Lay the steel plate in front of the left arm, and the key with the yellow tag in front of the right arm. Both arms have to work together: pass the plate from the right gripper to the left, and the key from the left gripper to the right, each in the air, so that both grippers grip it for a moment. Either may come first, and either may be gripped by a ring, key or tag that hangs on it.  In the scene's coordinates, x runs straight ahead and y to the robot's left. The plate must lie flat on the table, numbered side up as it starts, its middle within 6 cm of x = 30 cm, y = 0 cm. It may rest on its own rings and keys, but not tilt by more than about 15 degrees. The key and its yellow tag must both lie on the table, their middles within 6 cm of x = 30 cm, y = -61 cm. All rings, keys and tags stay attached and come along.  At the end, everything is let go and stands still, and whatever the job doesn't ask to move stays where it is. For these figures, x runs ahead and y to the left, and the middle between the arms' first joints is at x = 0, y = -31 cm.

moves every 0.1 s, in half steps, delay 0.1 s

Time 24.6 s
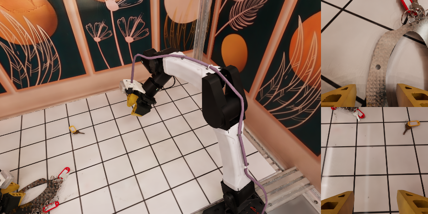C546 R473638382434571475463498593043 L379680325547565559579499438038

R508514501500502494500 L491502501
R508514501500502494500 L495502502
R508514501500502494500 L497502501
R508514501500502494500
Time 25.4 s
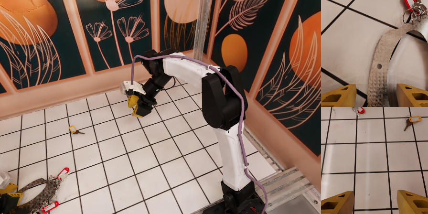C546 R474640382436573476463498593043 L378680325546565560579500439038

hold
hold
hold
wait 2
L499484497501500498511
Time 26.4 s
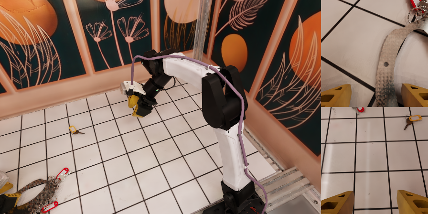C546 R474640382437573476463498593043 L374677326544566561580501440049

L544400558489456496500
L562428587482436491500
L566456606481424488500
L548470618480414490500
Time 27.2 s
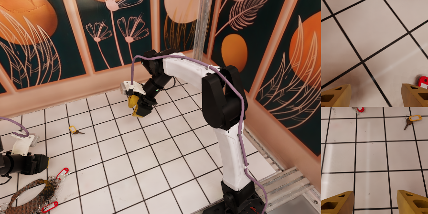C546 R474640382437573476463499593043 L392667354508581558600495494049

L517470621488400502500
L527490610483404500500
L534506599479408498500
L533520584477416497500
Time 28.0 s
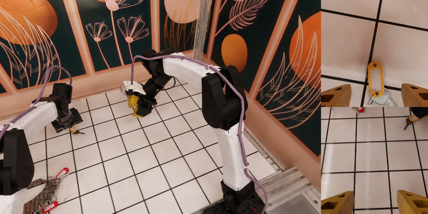C546 R474640382437573476463499593043 L403672394472587540580498560049

L504492474488480504500
L506488468488488504500
L507486477492492503500
L508482484494496504500
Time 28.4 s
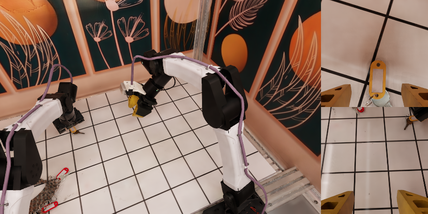C546 R474640382437573476463499593043 L403673392469589534575501566049

L509482488
L511482489
L510482491
L510482491
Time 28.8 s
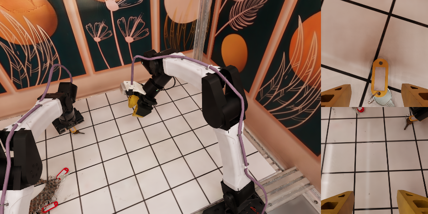C546 R474640382437573476463499593043 L403673392469589534575501567049

L510482491
L510482491
L510482491
L510482491
L509484493
L506486496
L503490497
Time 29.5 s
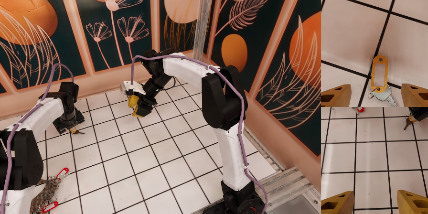C546 R474640382437573476463499593043 L404672391467589532574503567049

L499490497
L498490499
L500490500
L500490500
L500490500
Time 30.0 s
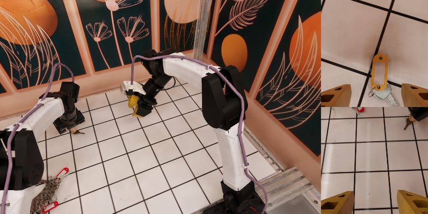C546 R474640382437573476463499593043 L404672390467589532574504567049

L500490500
L500492500
L500492500
L500492500
L495504507502502501500
L492516514503506499500
L489536522503510499500
L486556531503512499500
L490564530503512499500
L492560527503510497500
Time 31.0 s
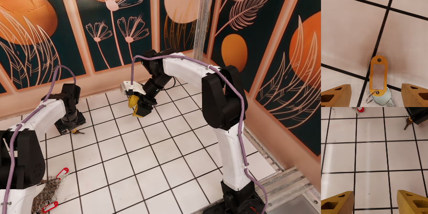C546 R474640382437573476463499593043 L404679391467589531576506565049

L492532525508508497500
L500500500500500500500
L500500500
L503502497
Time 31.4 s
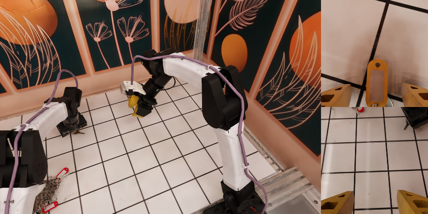C546 R474640382437573476463499593043 L404680392467589531576506564049

L496502499
L497506497
L497508497
L497508497
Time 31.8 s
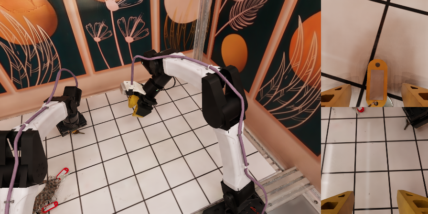C546 R474640382437573476463499593043 L404679392467589531576506564049

L493508502500502500500
L489508506501504498500
L487506510503506497500
L488510515503508497500
L488514519506508496500
L488514519506508496500
L491514518506506496500
L496514516504506495500
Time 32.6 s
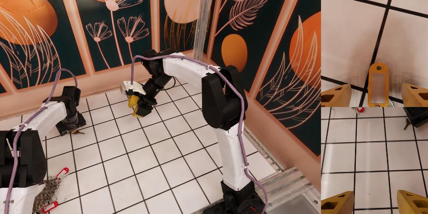C546 R474640382437573476463499593043 L402679393467589532577506563049

L497516512504506495500
L499514513504506495500
L499512513504506495500
L497512512504506495500
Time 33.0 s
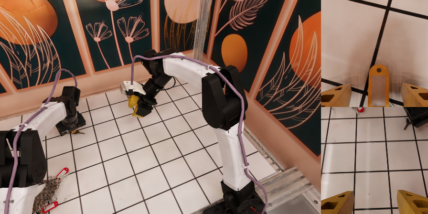C546 R474640382437573476463499593043 L402679393467589533577506563049

L498514510504506495500
L498512510504506495500
L498514510502506494500
L499514508502506494500
L499514508502506494500
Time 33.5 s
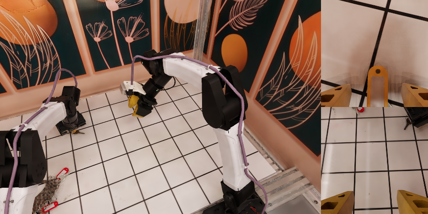C546 R474640382437573476463499593043 L402679394467588533578505563049

L497514507502504494500
L497514507502504494500
L497514507502504494500
L497514507502504494500
L497514507502504494500
L497514507501504496500
L499512504
L502510501
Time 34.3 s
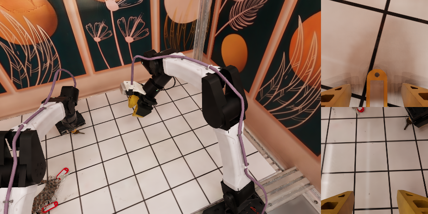C546 R474640382437573476463499593043 L402680395469589534578503562049

L504506501
L503506499
L503506499
L503506499
L503506499
L503506499
L503512499
L503516499
L503516499
L501516496
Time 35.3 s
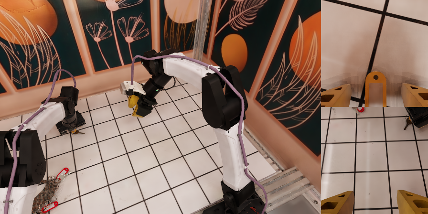C546 R474640382437574476463499593043 L402680395469588535579502562049

L502516494498502499460
L502514494498502499460
L501514492496502500470
L502514490496502500479
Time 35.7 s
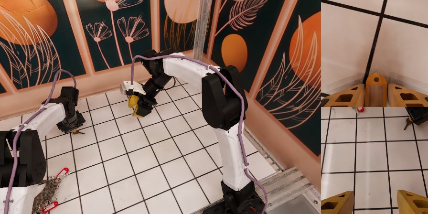C546 R474640382437574476463499593043 L402681396470588537579502562021

L502514490496502500479
L502514490496500500479
R497502497500502506500 L505498487500506500490
R494504493498504510500 L510484485504512500490
R485504488498510521500 L521454478512522498490
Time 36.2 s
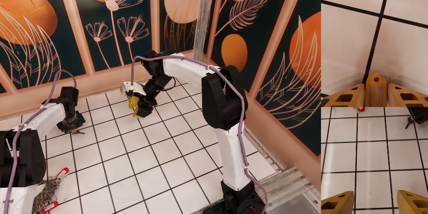C546 R475643380438574474464502593043 L402681396470587539580501560021

R472494489499514534500 L532424474518530498490
R461484489502516544500 L548400472527540498490
R452476496504516549500 L559378482542548497490
R448474501505518552500 L573364495557558497490
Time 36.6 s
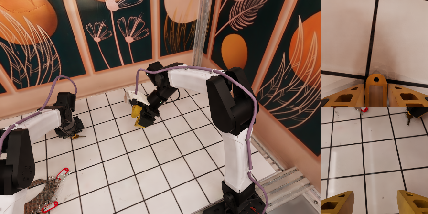C546 R475648375429567477473504596043 L406678386478587544588498548021

R444472499505516553500 L584356501571564496490
R445470498506516554500 L595356503577570496490
R444464499508514555500 L607360502579572495490
R446458500508514555500 L611358501581576496490
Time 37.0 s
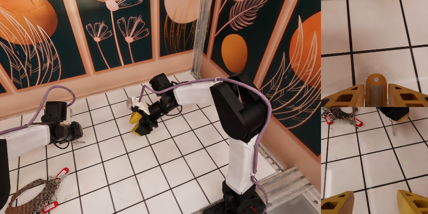C546 R472652371418554483483505598043 L415669380496575566597487520021

R446454500510514556500 L615354496582576494490
R448450496510516556500 L616350490584576495490
R450448495512516556500 L617346482584576495490
R452446496512516556500 L620346474584578495490
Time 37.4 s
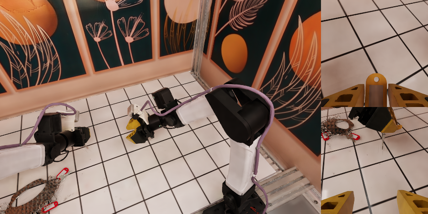C546 R467655366408539490491506599043 L429660376524555580597482484021

R454452501512518556500 L619346465584578495490
R461466506511520549500 L611354464579574495490
R468472505508520544500 L602362459575568495490
R475462509511520539500 L584376462564556495490
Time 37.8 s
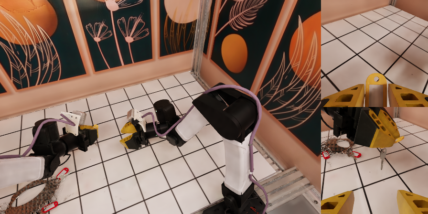C546 R462655363403522496497507600043 L442650373552531580585487450021

R478458511512516535500 L570392465555544498490
R486462514512514529500 L550414471541530499490
R490472515511510522500 L536432475530520499490
R495480513509508514500 L526446478523514501490
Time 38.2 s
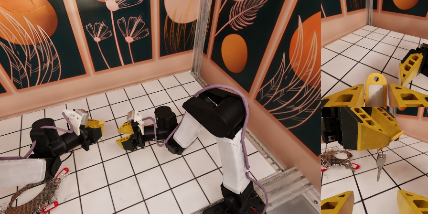C546 R460652363401512500501505600043 L449642371563518575577494437021

R496484511508508512500 L520450482520512499490
R496488509509506510500 L519452484517510500490
R496490509509506510500 L519454484517508500490
R494490509507506509500 L517456485515508500490
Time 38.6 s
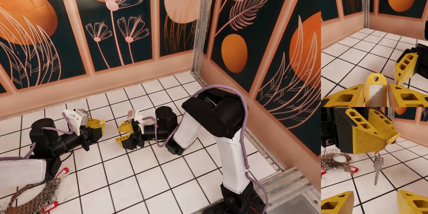C546 R460651364401511501501504600043 L449641370564517575576495435021

R494492509508506507500 L517456485515508500490
R494494509508506507500 L517456485515508500490
R494494509508506507500 L517456485515508500490
R495494507508506507500 L517456485515508500490
R495494507508506507500 L517456485515508500490
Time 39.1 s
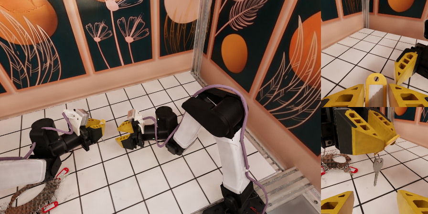C546 R460650364401510501501504600043 L449641370565516574576496435021

R495494507508506507500 L514458486515506500490
R495494507508504507500 L511464489513504501490
R497494507508504507500 L507478494508502501490
R497494507506504507500 L503490497
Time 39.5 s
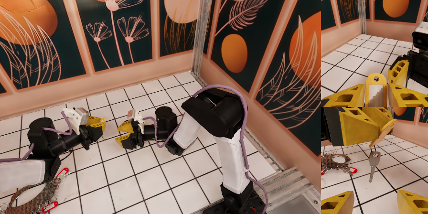C546 R460651364401510502502504600043 L451636369567512573574500433021

R497492507506504507500 L501496498
R497492507506504507500 L501496498
R498492506506504507500 L501496498
R496492505506504507500 L501496498
R496492505506504507500 L501496498
R498492506506504507500 L501496498
R498492506506504507500 L501496498
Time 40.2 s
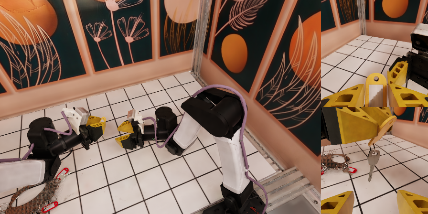C546 R460651364401510502502504600043 L451636369567512573574500432021

R498492506506502507500
R498492506506502507500
R498492506506502507500
R496492505506502507500
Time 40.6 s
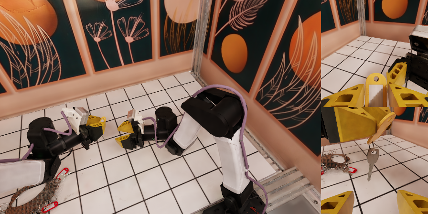C546 R460651364401510502502504600043 L451636369567511573574500432021

R496492505506502507500
R498492506506502507500
R498490506506502507500
R498490506506502507500
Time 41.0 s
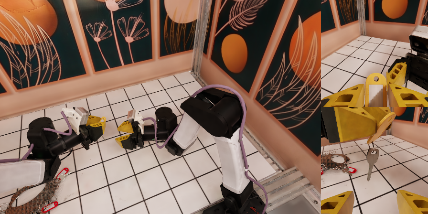C546 R460651364400510502502503600043 L451636369567511573574500432021

R498490506504502506500
R498492506504502506500
R498492506504502506500
R486492503504502506500
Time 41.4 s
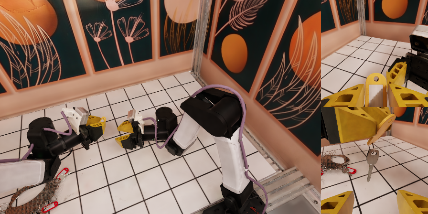C546 R460651364400509502502503600043 L451636369567511573574500432021

R473490502505502504500 L498502499
R452488502505502504500 L498504499
R439482506506504507500 L498504499
R446486511505506504500
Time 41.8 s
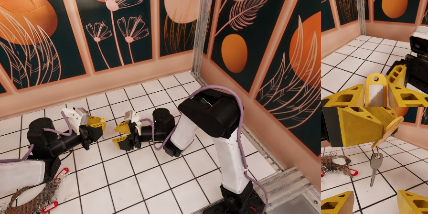C546 R455649362400507501501501600043 L451636368567512573574500432021

R454496512502506501500
R462498515500506500500
R462498515
R467498513
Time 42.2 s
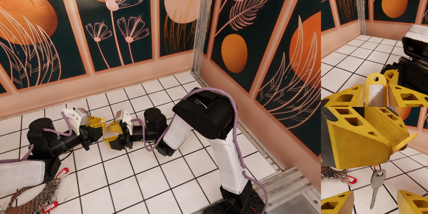C546 R449649362400507501501501600043 L451636368567512573574500432021

R472498510
R474498511
R474498511
R473498513
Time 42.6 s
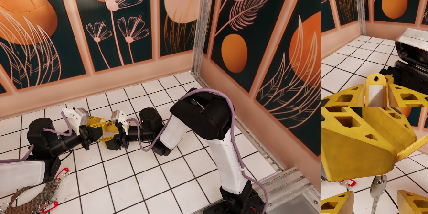C546 R446649362400508502502501600043 L451636368567511573574500432021

R474498511
R478498511
R485496511
R487496510
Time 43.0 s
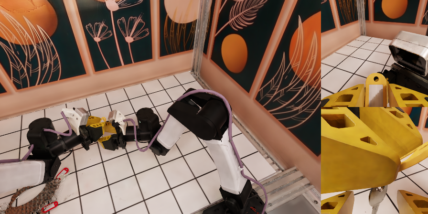C546 R444649363400508502502501600043 L451636368567511573574500432021

R489496511
R489494511501504503460
R489494511501504503460
R489494511501504503479
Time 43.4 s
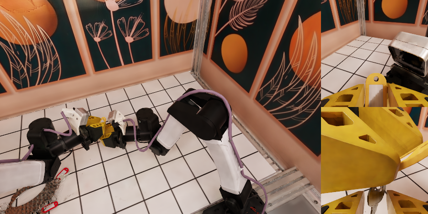C546 R444650363400509502502501600003 L451636368567511573574500432021

R488494508
R488494508
R491494507
R493494508
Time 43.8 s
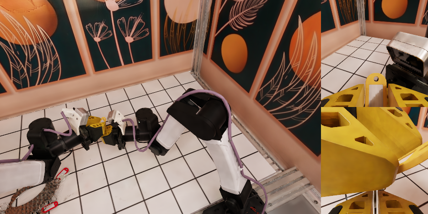C546 R444650363400508503503501600003 L451636368567511573574500432021

R493494508
R493494508
R493494506
R493496506
R495496507
R496498505
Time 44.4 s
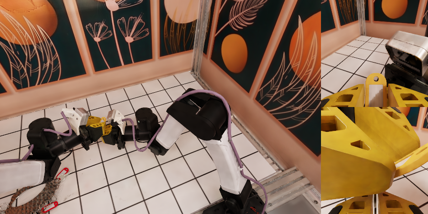C546 R443649364400508504504501600003 L451636368567511573574500432021

R494496504
R494496504
R496496505
R497496503
R497496503
R497496503
R497496503
R497496503
R497496503
R497498503
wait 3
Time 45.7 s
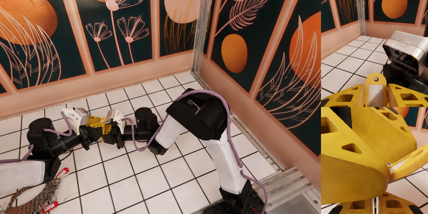C546 R443649364400508504504501600003 L451636368567511573574500432021

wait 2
L500500500500500500521
L498502499499500502521
L498500499500500500518
hold
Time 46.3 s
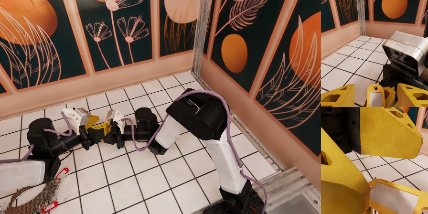C546 R443649364400508504504501600003 L451636368567511573574501432040

hold
hold
L490498487
L478496474
R523502501491502494498 L457488451
